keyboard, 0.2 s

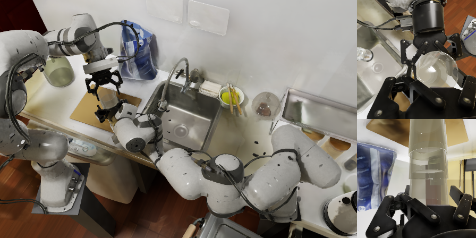R -313 1031 733, -48 35 80, -86 -2 -51, 87. L -297 979 726, 20 85 -49, -93 0 -38, 86. Camera 1222, 0 85 53, 100 0 0

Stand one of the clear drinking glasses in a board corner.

R> d2 f1 w1 x42 L> a1 r1 s1 x41
